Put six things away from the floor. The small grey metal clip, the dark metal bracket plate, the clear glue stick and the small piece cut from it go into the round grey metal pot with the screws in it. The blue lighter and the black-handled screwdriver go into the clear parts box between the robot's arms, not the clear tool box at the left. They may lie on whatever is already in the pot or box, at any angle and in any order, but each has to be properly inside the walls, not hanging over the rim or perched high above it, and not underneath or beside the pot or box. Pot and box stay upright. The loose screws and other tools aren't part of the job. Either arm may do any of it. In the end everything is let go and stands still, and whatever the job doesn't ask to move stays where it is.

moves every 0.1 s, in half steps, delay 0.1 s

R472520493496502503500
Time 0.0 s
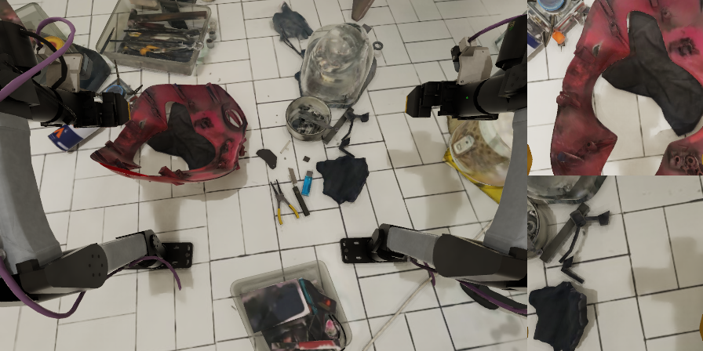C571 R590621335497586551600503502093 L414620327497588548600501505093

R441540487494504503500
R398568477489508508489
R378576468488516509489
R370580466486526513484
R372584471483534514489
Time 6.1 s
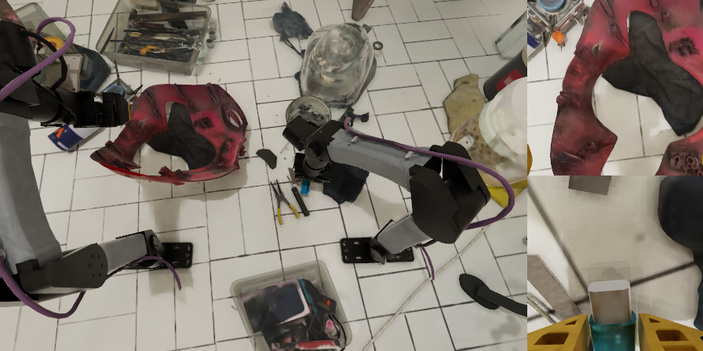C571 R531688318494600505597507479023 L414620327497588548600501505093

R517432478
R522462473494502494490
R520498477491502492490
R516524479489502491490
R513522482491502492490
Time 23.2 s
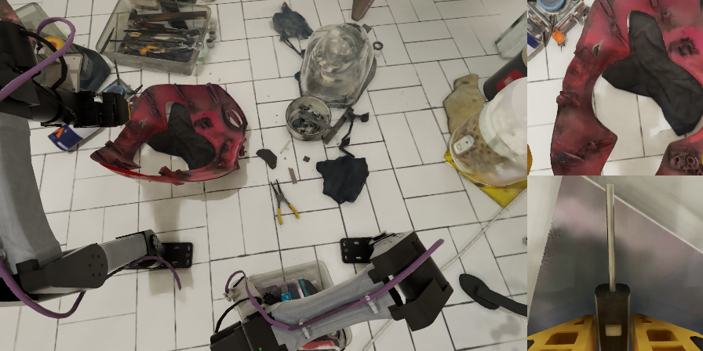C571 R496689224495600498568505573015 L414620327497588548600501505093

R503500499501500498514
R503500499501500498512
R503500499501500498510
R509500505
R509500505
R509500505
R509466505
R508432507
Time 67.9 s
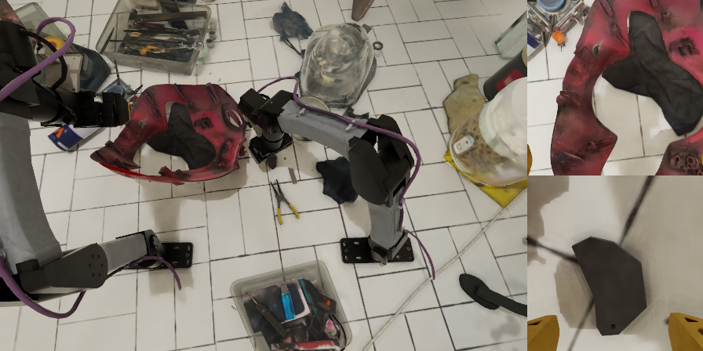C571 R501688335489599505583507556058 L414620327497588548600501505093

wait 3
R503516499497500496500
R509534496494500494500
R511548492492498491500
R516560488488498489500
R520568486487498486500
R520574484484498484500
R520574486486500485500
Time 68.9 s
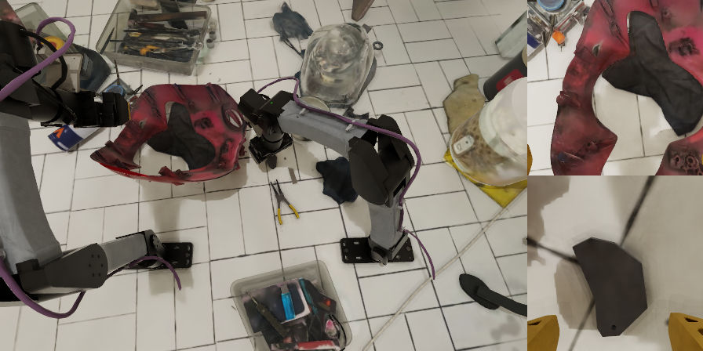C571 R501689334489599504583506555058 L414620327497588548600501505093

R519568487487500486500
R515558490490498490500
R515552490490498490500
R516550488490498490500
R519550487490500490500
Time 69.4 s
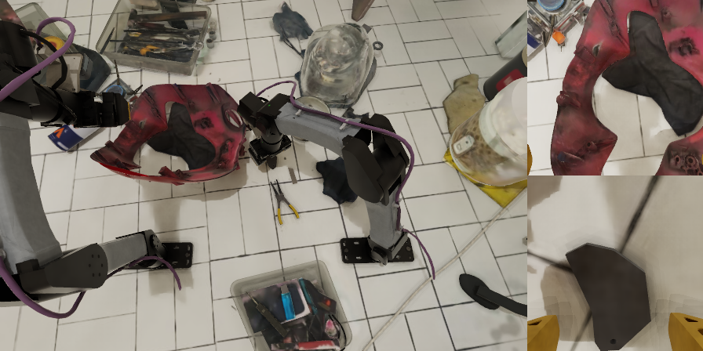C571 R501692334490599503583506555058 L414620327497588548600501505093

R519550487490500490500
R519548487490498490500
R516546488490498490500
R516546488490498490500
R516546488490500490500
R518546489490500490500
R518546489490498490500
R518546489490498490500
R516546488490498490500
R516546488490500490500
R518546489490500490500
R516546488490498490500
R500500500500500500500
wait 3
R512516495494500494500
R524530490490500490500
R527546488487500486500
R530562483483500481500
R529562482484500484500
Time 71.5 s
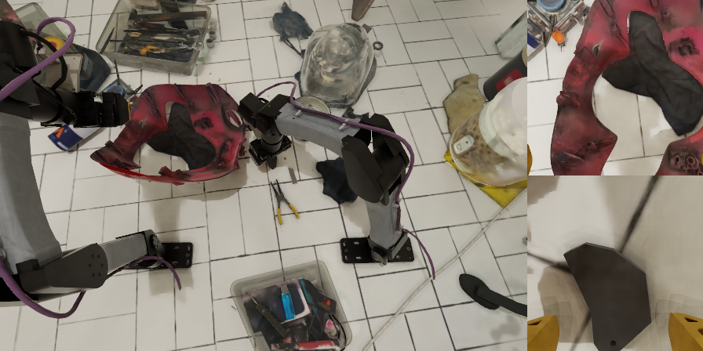C571 R501693334491600503583506555058 L414620327497588548600501505093

R529558482484500484500
R521536487488498489500
R514520492493498492500
R514520492493498492500
R516522493493500492500
R516522493492500493500
R516520493492500493500
R516522493492500493500
R516522493493500492500
R516522493493498492500
R517522494493500492500
R516522493492500493500
R516522493492500493500
R516522493492500493500
R516522493493498492500
R516522493493498492500
R518532492490500490500
R520542488488500489500
R521550487487500486500
R522554485486498485500
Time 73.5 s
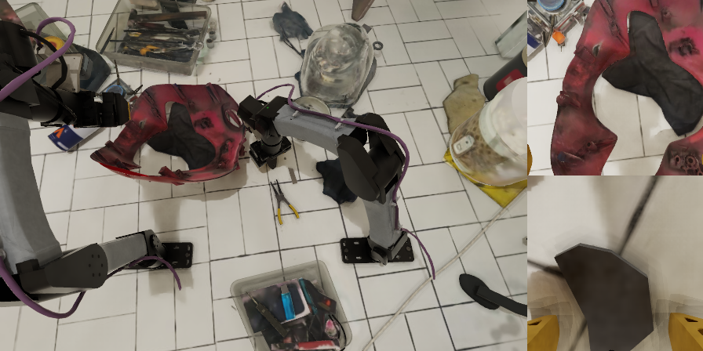C571 R502696334493600501583506555058 L414620327497588548600501505093

R521548487487498486500
R519542487488500489500
R518534489490498490500
R515528490492498491500
R515528490492498491500
R515528490492498491500
R515528490492498491500
R515528490492498491500
R515528490492498491500
R515528490492500491500
R515528490492498491500
R515528490491498492500
R513528489491498492500
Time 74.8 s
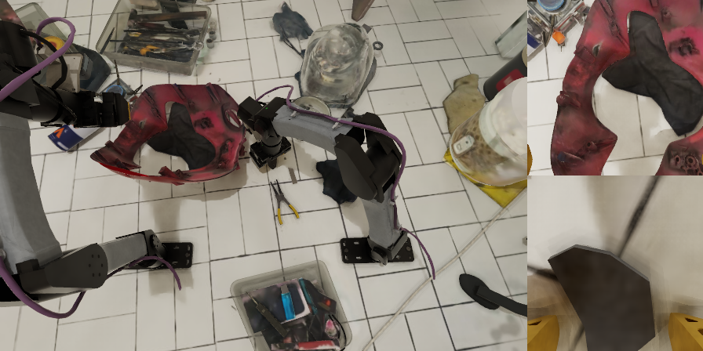C571 R502697333494600500583505555058 L414620327497588548600501505093

R513528489491498492500
R515528490492498491500
R515528490492500491500
R515528490492500491500
R515528490492500491460
R515528490493500492460
R515528490493500492460
R515528490493500492460
R515528490493500492460
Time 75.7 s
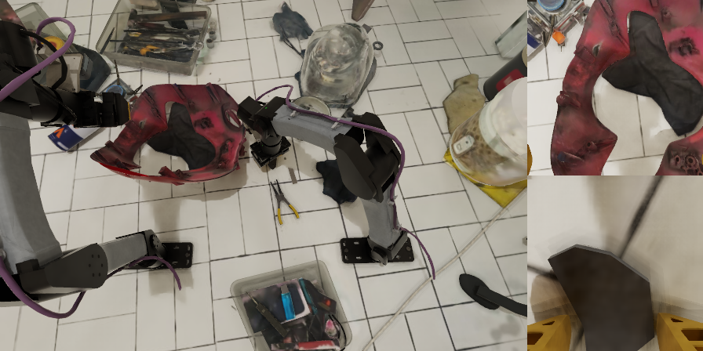C571 R502697333494600500583505555044 L414620327497588548600501505093

R515500490493500492490
R515472490493500492490
R515422490496500495490
R511374492500500500490
R506364497504500505490
R507366495508500507490
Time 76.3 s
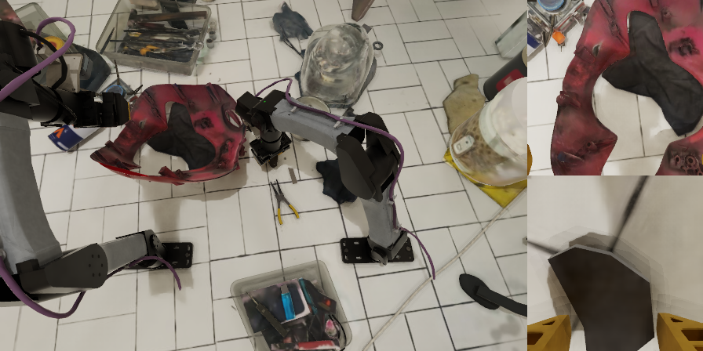C571 R502690333496600497583505555044 L414620327497588548600501505093

R512396491506500506490
R512428491
R511486492498500499490
R509530496494500494490
R506528497
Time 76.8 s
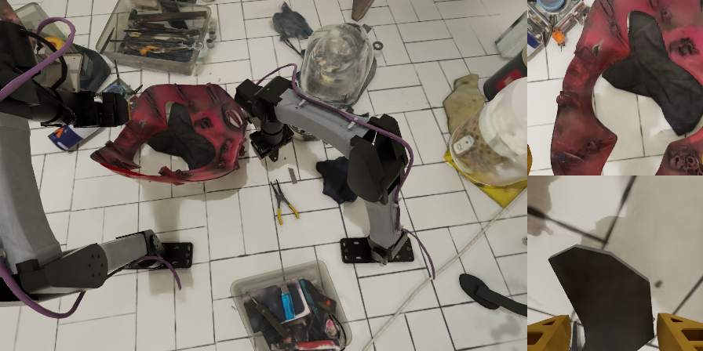C571 R503681333496600498583505555044 L414620327497588548600501505093

R506526497
R502512501
R500500504
R497498505
R497498505
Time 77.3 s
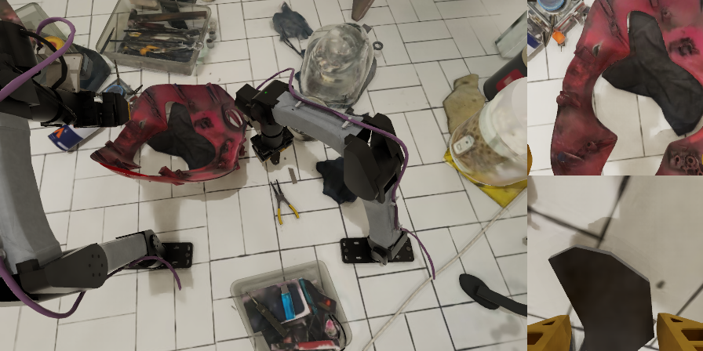C571 R504685331499600495583504555044 L414620327497588548600501505093

R497498505
R497498505
R497498505
R497498505
R500498504
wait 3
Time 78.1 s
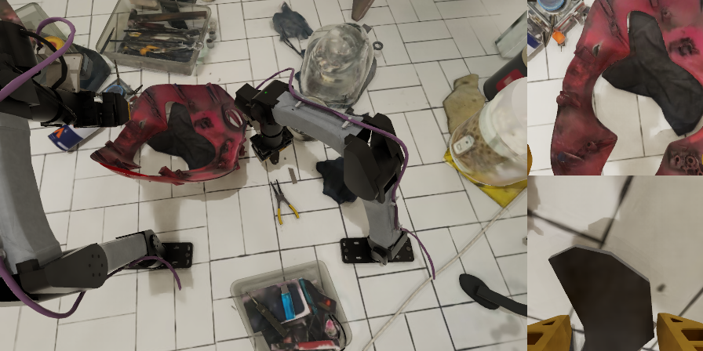C571 R503685332498600496583504555044 L414620327497588548600501505093

R507470508
R513440514
R526408531502498501490
R541390541
R570416555497498496490
R593448564494498494490
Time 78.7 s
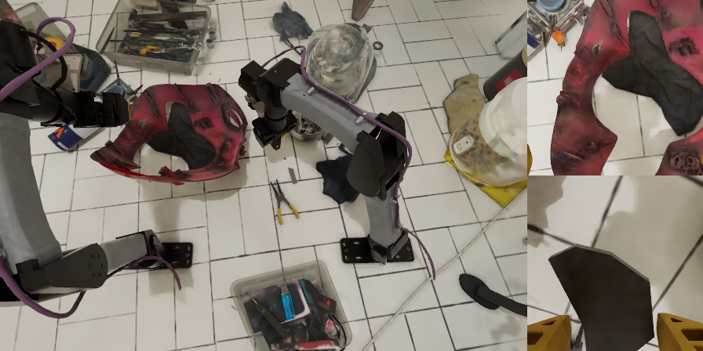C571 R505671341493600501584506555044 L414620327497588548600501505093

R612486579489496491490
R616500591491494492490
R596518582492490493490
R578530562493488496490
R546556533495488497490
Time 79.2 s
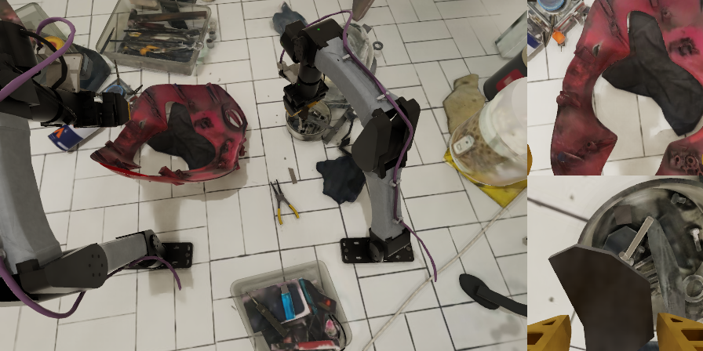C571 R527669362494600500586505551044 L414620327497588548600501505093

R520578514497488498490
R503578506498490499490
R493560512506492501490
R488540521511496504490
R488538516510496503490
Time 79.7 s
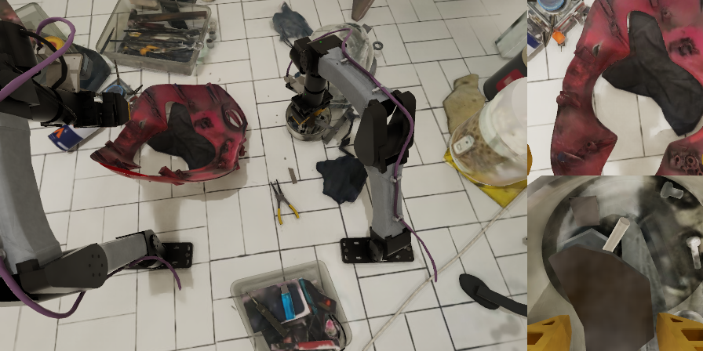C571 R532685362496600493584507554044 L414620327497588548600501505093

R489520515510498503490
R491508511508498502490
R494498506506498501490
R496496503
R497494501
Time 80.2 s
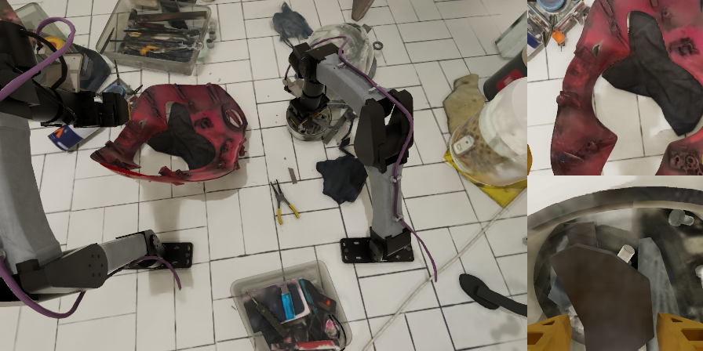C571 R531689364495600497583506555044 L414620327497588548600501505093

R498494499
R498492499
R498492499
R498494499
R498492499
R498492499
R498494499
R498494499
R498492499501498498514
R498494499501498498512
R498492499503498499511
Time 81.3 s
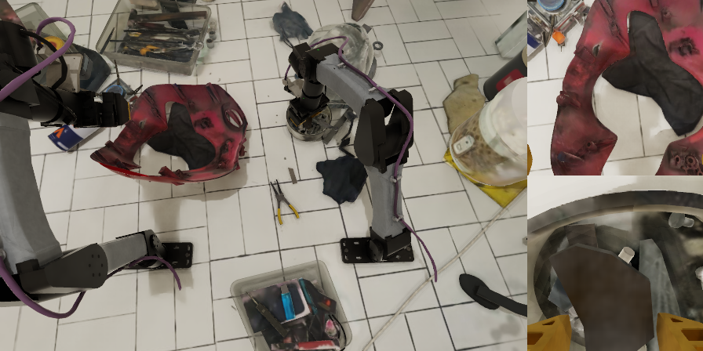C571 R531689364494600497583506555049 L414620327497588548600501505093

R498492499
R498494499
R498492499
R499462497
R499432497
R502392488
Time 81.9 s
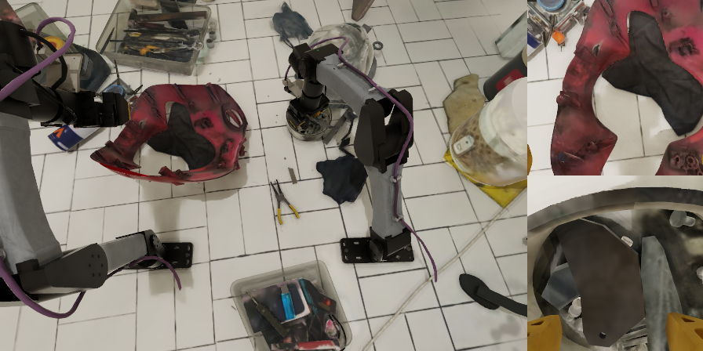C571 R531689364495600497583506555055 L414620327497588548600501505093

R508362477506498501500
R520354449504498500500
R529346429504498500500
R530354427506498501505
R528370431506498501505
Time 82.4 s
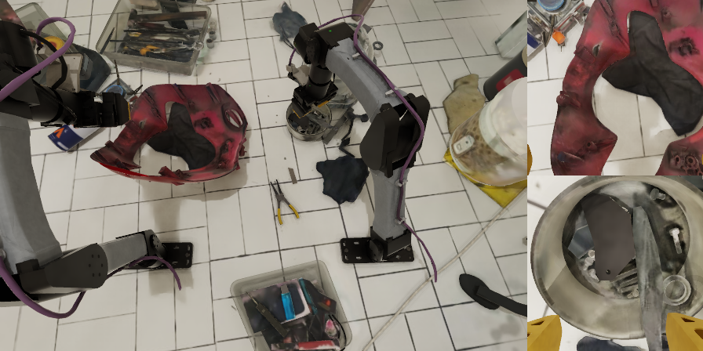C571 R532669361493600500583506555056 L414620327497588548600501505093

R520412449
R513448464
R505502487495498497500
R498542499491498495500
R498540499491498495500
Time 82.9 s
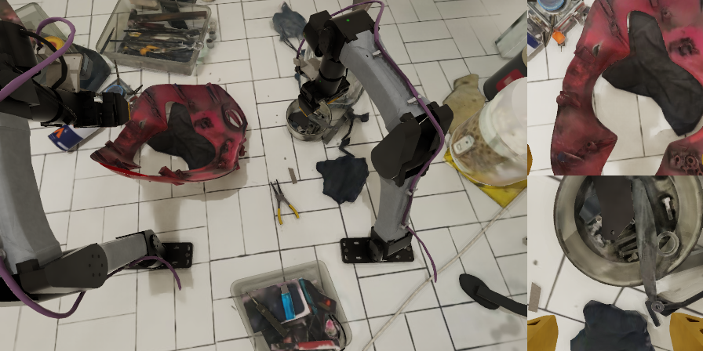C571 R535659356493600501583505555059 L414620327497588548600501505093

R496534503493498496500
R495516504
R496506503
R496504503
R496504503
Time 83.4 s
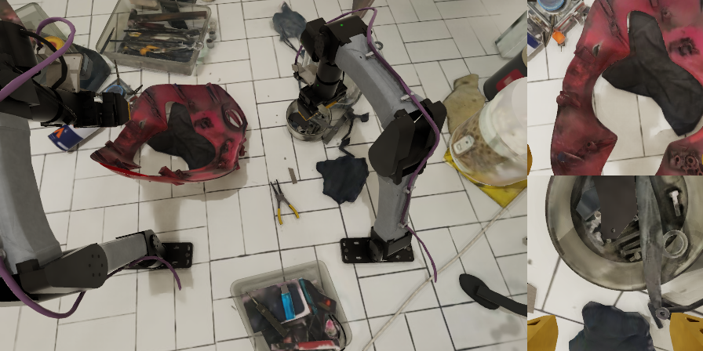C571 R535664355494600497583506555059 L414620327497588548600501505093

R496504503
R496504500
R496504500
R497504501
R497504501
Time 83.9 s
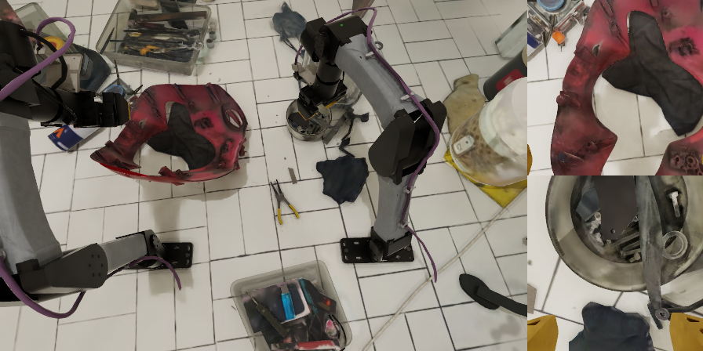C571 R535664355494600498583506555059 L414620327497588548600501505093

R497502501
R496504500
R497504501
R497504501
R497504501
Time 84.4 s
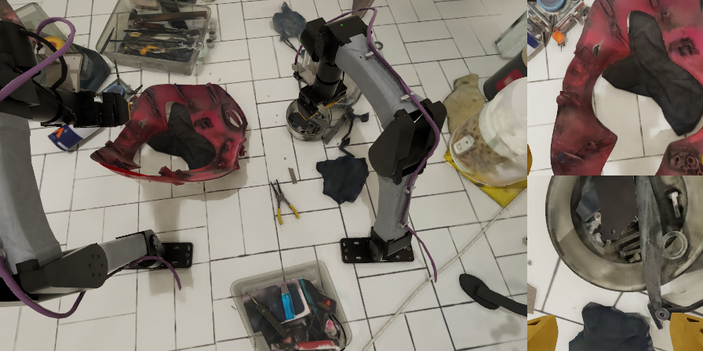C571 R535664355494600498583506555059 L414620327497588548600501505093

R496504500
R496504500
done
